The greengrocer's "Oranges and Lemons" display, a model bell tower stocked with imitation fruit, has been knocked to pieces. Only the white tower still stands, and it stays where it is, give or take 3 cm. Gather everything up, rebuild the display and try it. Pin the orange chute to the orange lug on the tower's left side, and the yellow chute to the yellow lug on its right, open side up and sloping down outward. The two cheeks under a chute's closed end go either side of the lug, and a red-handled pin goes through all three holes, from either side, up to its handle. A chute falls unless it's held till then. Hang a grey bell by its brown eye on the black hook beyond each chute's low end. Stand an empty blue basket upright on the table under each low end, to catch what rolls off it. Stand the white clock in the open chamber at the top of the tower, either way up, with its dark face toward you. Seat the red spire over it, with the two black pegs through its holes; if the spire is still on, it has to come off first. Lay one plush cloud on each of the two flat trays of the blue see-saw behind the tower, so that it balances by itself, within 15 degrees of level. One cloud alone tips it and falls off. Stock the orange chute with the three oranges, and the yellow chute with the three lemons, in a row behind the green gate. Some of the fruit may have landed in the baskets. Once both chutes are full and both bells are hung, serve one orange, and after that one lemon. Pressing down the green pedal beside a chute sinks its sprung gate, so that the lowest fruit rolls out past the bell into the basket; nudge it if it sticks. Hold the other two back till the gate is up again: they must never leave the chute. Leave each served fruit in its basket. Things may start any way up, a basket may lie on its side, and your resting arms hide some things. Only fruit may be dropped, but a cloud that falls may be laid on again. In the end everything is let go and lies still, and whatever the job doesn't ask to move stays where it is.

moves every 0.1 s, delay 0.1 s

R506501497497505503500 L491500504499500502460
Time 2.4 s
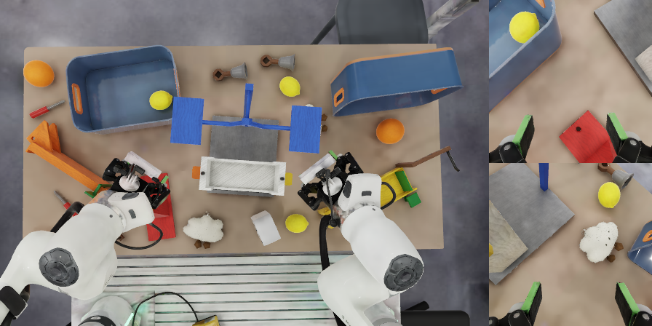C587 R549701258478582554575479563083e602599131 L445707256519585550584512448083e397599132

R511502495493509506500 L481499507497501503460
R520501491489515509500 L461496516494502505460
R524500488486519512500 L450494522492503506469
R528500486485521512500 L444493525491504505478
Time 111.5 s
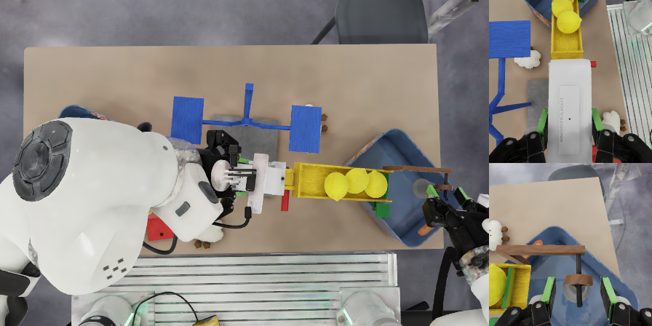C587 R615678242505574567600501492053e627623084 L503644250550587496492500400047e408601150

hold
hold
hold
hold
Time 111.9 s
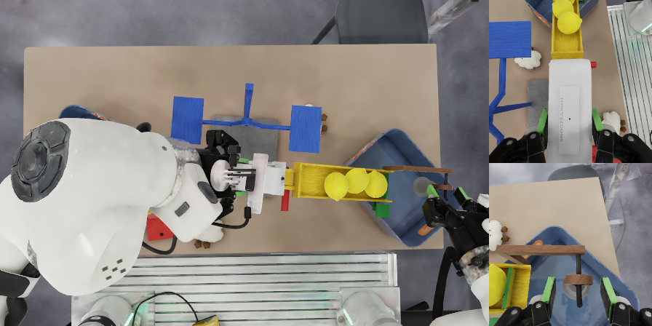C587 R615678242505574567600501492053e627623084 L503644250550587496492500400047e408601150

hold
hold
hold
hold
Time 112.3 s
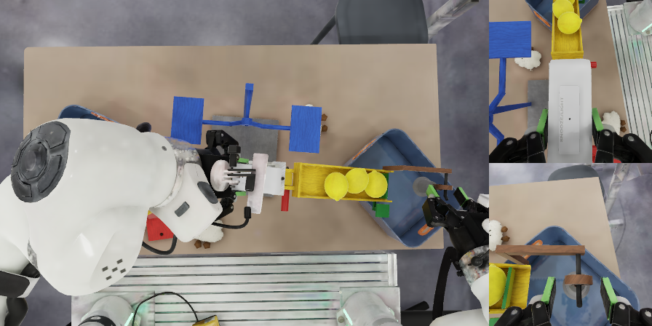C587 R615678242505574567600501492053e627623084 L503644250550587496492500400047e408601150

hold
hold
hold
hold
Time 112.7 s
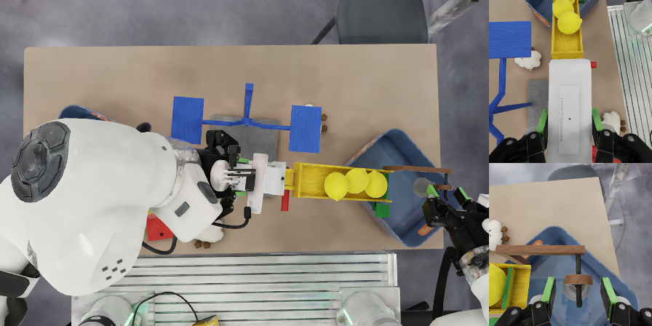C587 R615678242505574567600501492053e627623084 L503644250550587496492500400047e408601150

hold
hold
hold
hold
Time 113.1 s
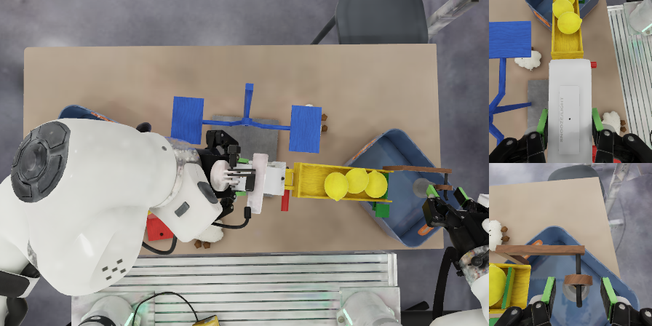C587 R615678242505574567600501492053e627623084 L503644250550587496492500400047e408601150

hold
hold
hold
hold
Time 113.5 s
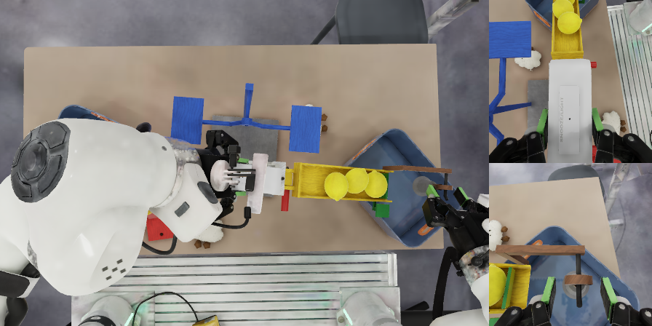C587 R615678242505574567600501492053e627623084 L503644250550587496492500400047e408601150

hold
hold
hold
hold
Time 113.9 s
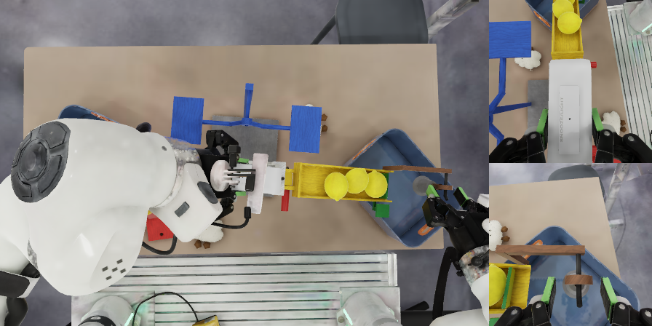C587 R615678242505574567600501492053e628623084 L503644250550587496492500400047e408601150

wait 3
R499491492 L500502500
R498482484 L500505501
R498479480 L500507501
R499484483 L501506501501499501490
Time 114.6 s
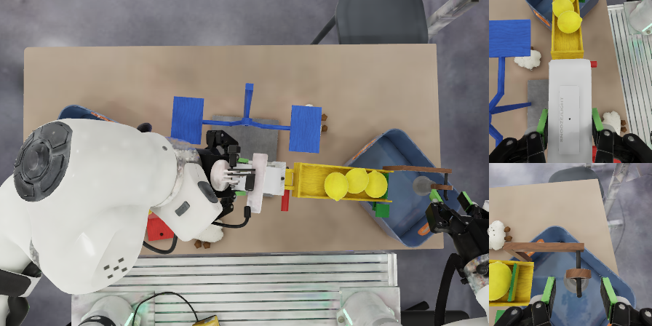C587 R614673239505574567600501492053e629627080 L503645250550587496492500400047e408601150

R498494492 L501511500
R499498497 L500516500
L499524500
L500525501
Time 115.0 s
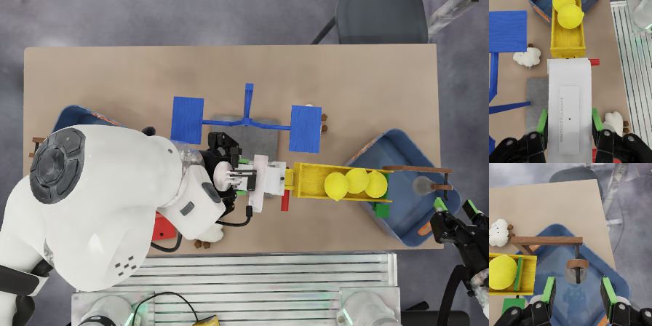C587 R614670236505574567600501492053e630632076 L503651250549587497493500400047e408601149

L500525500
L501525500
Re507503501 L500521500
Re508503501 L500519499
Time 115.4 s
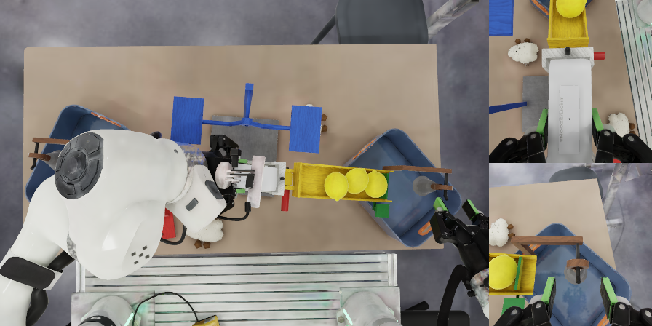C587 R614670236505574567600501492053e630632076 L503661250549587497493500400047e408601149

L500513500
L501510500
L501504500
hold
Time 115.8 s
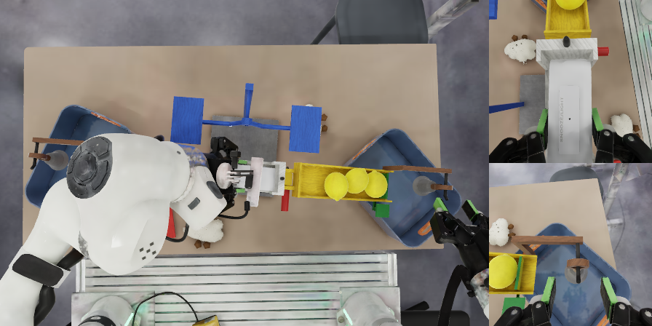C587 R614670236504574567600501492053e632633077 L503666250549587497493501400047e408601149

hold
hold
R499490502 L501499500500500500516
R500480504499499499500 L501499500500500500516
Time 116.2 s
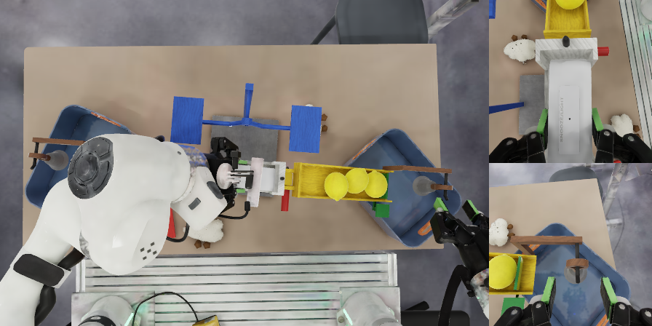C587 R614670236505574567600501492053e632633077 L503666250549587497493501400047e408601149

R500475506496490493525 L500500500500500500516
R501479507492481488525 L500501500499500500510
R500482510491478487522 L494491500
R501481512491477486514 L489481501
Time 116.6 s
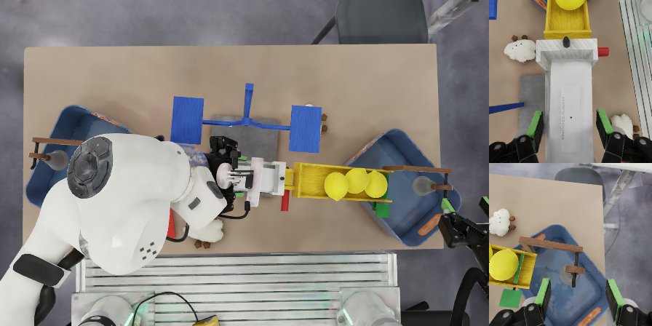C587 R615661238503578563599488510068e638630082 L503666250549587497493500400063e408601149

R499483515492476486505 L480468500499495501500
R499484517492476487500e509479532 L476465498499491503500
R497486520492476488500e506478535 L473469493498482506482
R495487522492476488500 L472476490496475508482
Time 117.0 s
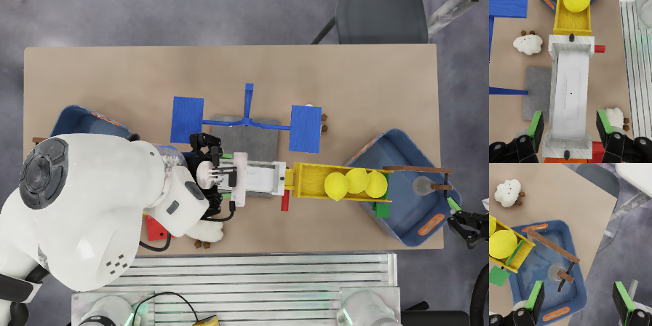C587 R614654244500584554584471545078e645624095 L495654250548588501504499400061e407600143

R490491525492475489500 L468487484497472508485
R489493526492474490500 L465493480498472508494
R487497527493474490500 L460503476500471506500
R485499528493474490500e491480542 L460509474501471505500
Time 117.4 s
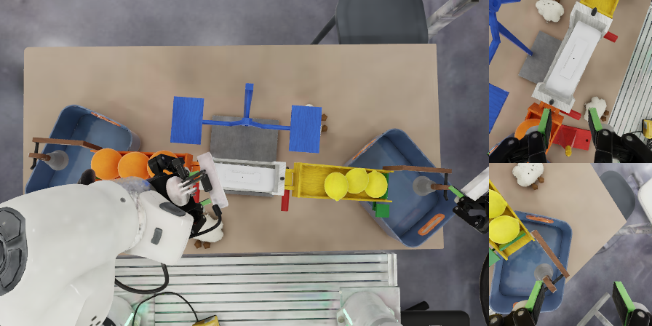C587 R610651253497589545556465575078e646616111 L482648243535593514544496410045e405600127

R481505529493474491500e487480542 L459521473501472504500
R480507531493474492500 L460527473502472504500
R476511531494473493500 L462534475503473502500
R475515531494473494500 L464538475504473501500e499525448
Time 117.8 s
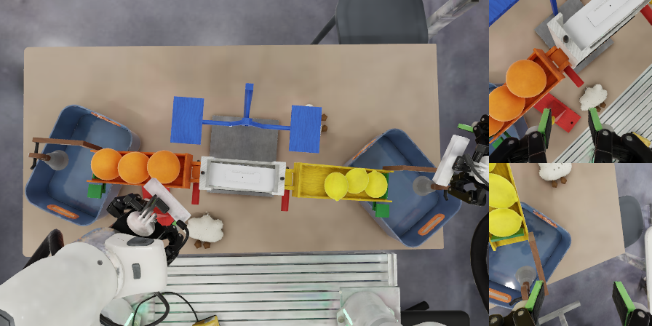C587 R602654265494594534518467593078e641609128 L465656232522594526577500436045e406606105

R473520530495473495500 L467542478504474500500e500527453
R471522531495472495500e469488542 L470543481505475500500
R469526530495472496500e463489541 L473546486506474500500
R468529531495473496500 L475547489508473499500
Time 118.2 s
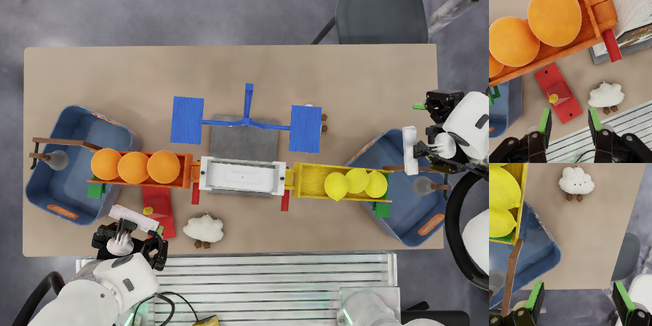C587 R590662276490597524476475594078e634606145 L452673224509592537595503470045e408616086

R465533529496472497500 L482543495508474498500
R470531525496475498500 L487538500508475497500
R482521517498484499500 L495520502505486498500
R479523517498482500500 L497510502503493499500
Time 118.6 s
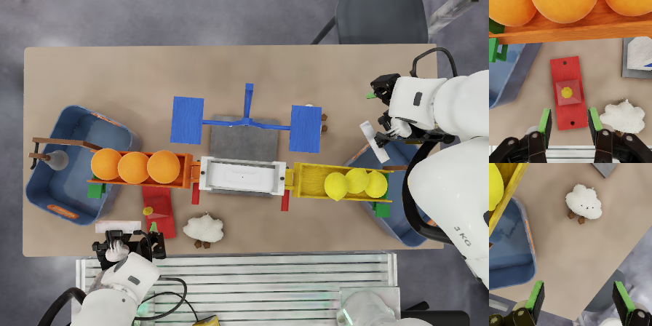C587 R577675285488598514443482580078e621605162 L445690222496588547600502506045e414627076

R474531520497475500500 L499505501502494498500
R467544522495472500500 L499506501502495500500
R471540521497472500500 L500503501
R477534516498472501500
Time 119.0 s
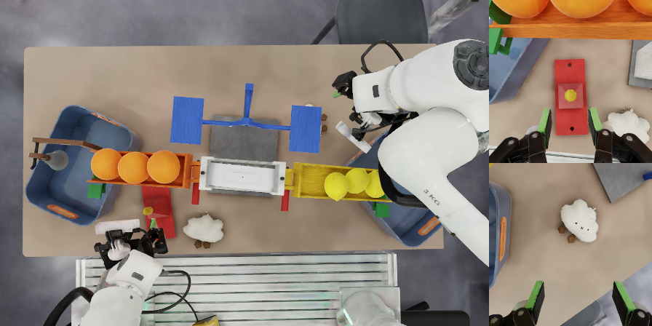C587 R565690292485599504418485555078e624615179 L444693222493587549599501513045e417628076

R476535512497472501500
R480534509497474502500
R485530507498475502500
R494518504499482502500
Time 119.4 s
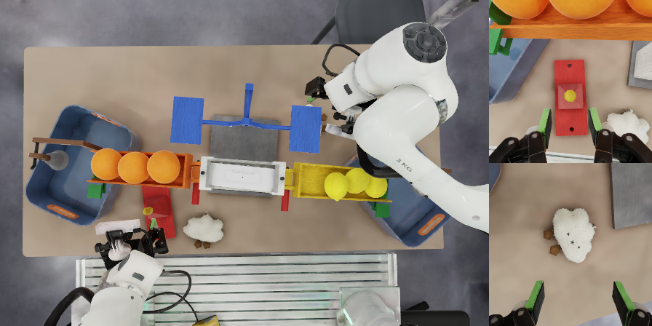C587 R555705296483598494403484518078e625627194 L444693222493586550599501513045e417628075

R496511502499489501500
R498503502500495501500
hold
hold
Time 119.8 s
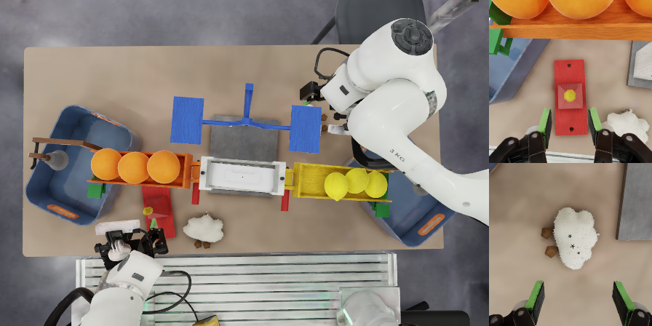C587 R554710296482598490402483505078e625632199 L444693222493586550599501513045e417628075

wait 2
R499508500500498500500 L499506503
R497517499500496500500 L499511506
R495527498501495500500 L499518511
R494529498501494500500 L500520514
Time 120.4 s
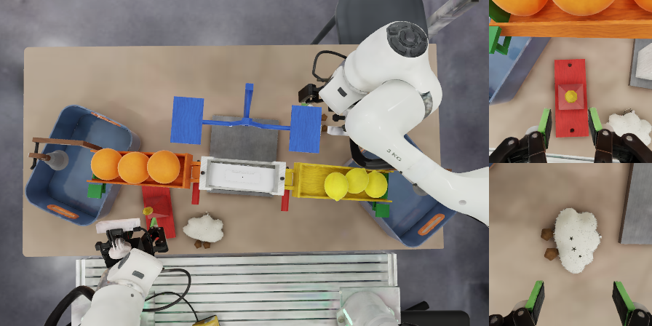C587 R553714296482598489402482501078e625634199 L444695223493587550599500513045e417627077

R495529498501494500500 L500521515
R494528499501494501500 L500521514
R495524499501495501500 L500516511
R497519498501496500500 L500512508
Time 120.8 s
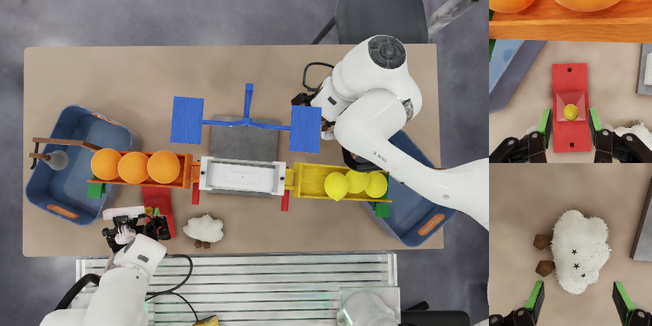C587 R551726295483598489402482492078e626638202 L443703228493587549599501514045e420621084

R499508500501498500460 L501505504500500500460
R498502500500500500460e505508503 L501502502500500500460
R500499501500500500460e505508503 L501500502500500500460
R500500500500500500460 L501500502500500500468
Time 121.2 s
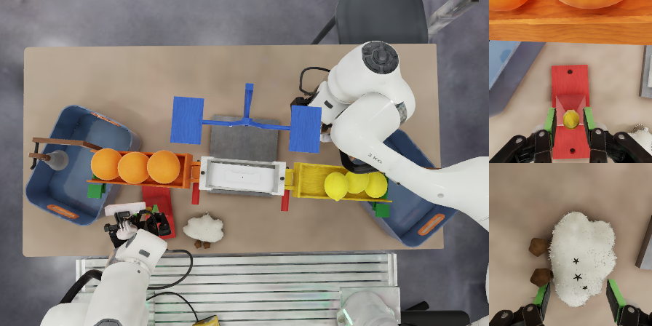C587 R550729295483598489402482489061e627640203 L443705229493587549599501514028e421619087

R500500500500500500460 L501500501500500500477e505502499
R499500499500500500460 L500501501500500500481e505503499
R500500500500500500460 L500501500500500500481
R501500500500500500460 L500501500500500500481
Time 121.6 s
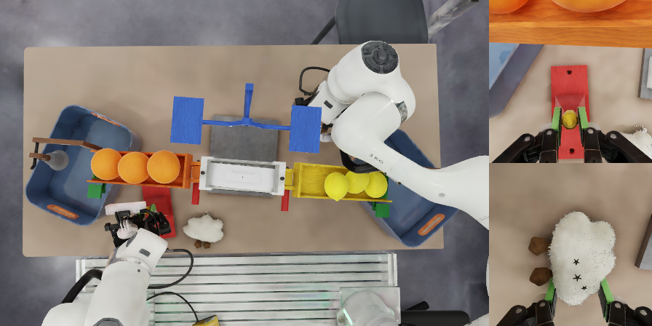C587 R550729295483598489402482489046e628641203 L443705230493587550599500513019e422620087

R500500500500500500460 L500501499
hold
L500489499
L500478499
L503459492497510501490
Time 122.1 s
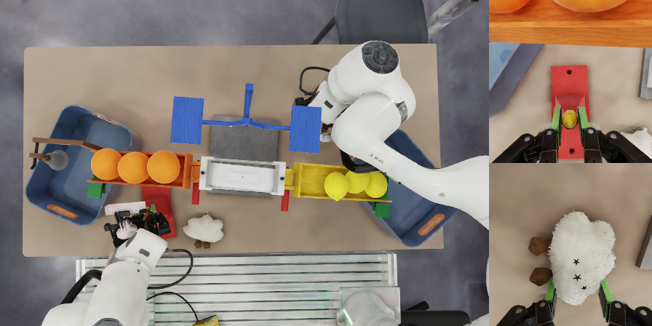C587 R550729295483598489402482489046e628641203 L443704230493587549599500514019e422620086

L506450485494520503490
L511447475492525502490
L515447470493527502490
L522448467494528501490
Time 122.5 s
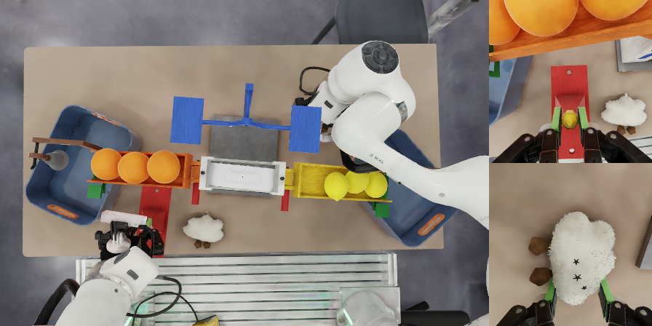C587 R550729295483598489402482489046e628641203 L447685222503591542599504484019e412622080

L526446467494529501490
L530447473495529501490
L533446479496528500490
L536447489497528498490
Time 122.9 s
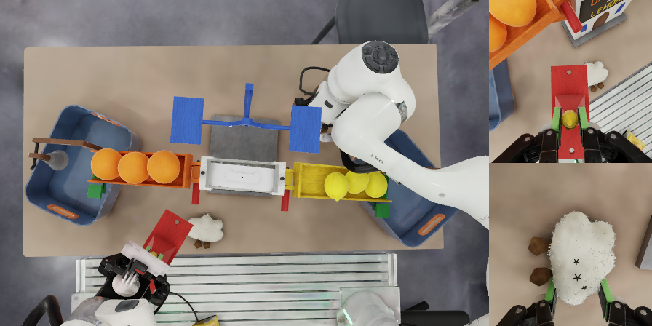C587 R550729295483598489402482489046e628641203 L459664209518593531583503444019e400620081

L538447495497529498490e481470540
L540448507499529497490e487467551
L540449515499528496490
L539453527500528495490
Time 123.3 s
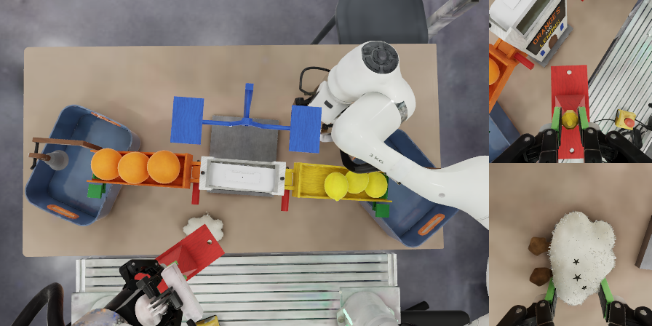C587 R550729295483598489402482489046e628641203 L475644208532593518552499415019e394609097

L539454533501528495490
L537459542502528493490
L535463545503528492490
L531471552502522493490
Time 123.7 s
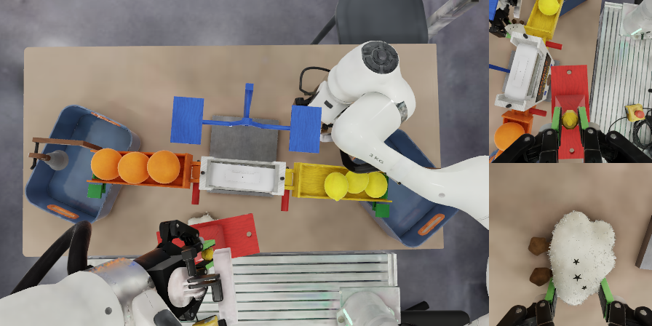C587 R550729295483598489402482489046e628641203 L491627222544590504512498401019e398600124

L530477556502516495490
L525492551501509497490
L517502546500503499490
L508508528
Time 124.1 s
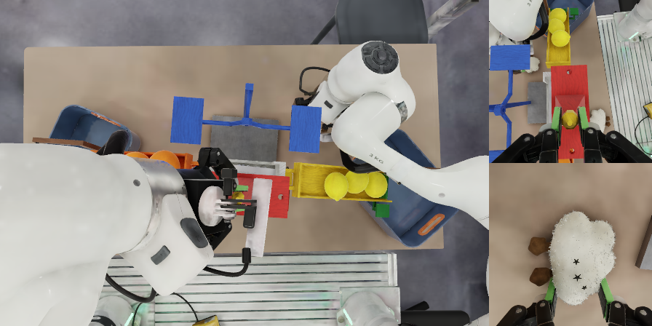C587 R550729295483598489402482489046e628641203 L503623244550587496493500400019e408601150

L504507517
L500502504
L499498502
L499497501
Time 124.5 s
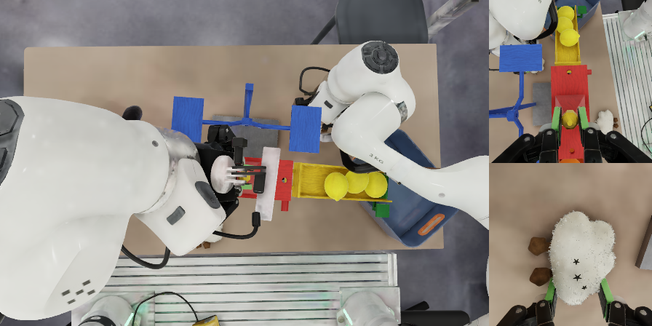C587 R550729295483598489402482489046e628641203 L504626250549587496492499400019e410603156

L499498501
L499498502
L499498501
hold
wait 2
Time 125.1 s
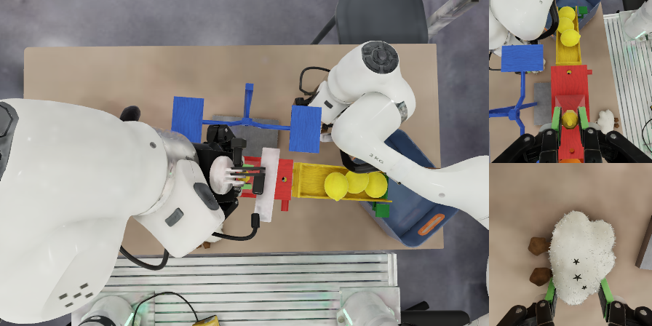C587 R550729295483598489402482489046e628641203 L504625250550587496492500400019e410603156

hold
L500503500
L500507500
L500509500501499500490
L500508500
L500506499
L501507499
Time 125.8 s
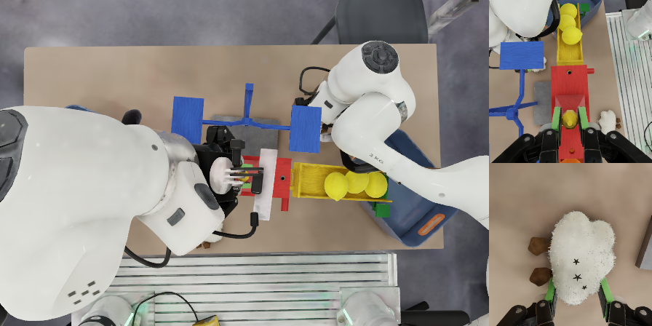C587 R550729295483598489402482489046e628641203 L504628250549587497493501400019e410602154

L501508500
L501509499
L500508499
L501508500
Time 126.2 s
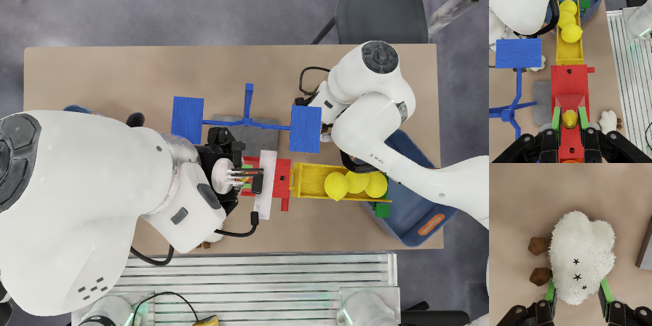C587 R550729295483598489402482489046e628641203 L504632250549587498493501400019e409602153

L501504500
hold
hold
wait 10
L500501500500500500516
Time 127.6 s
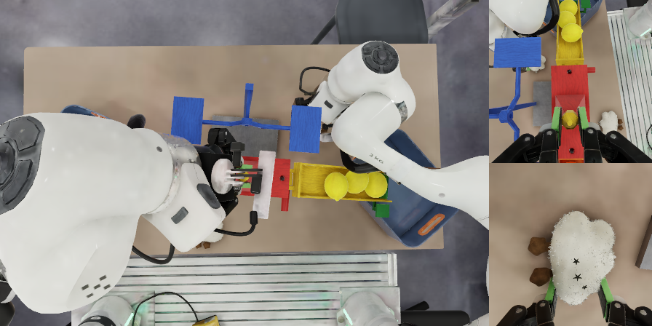C587 R550729295483598489402482489046e628641203 L504633250550587498493501400019e409602153

L500501500500500500516
L500501500500500500516
L500498500500500499509
L500497499
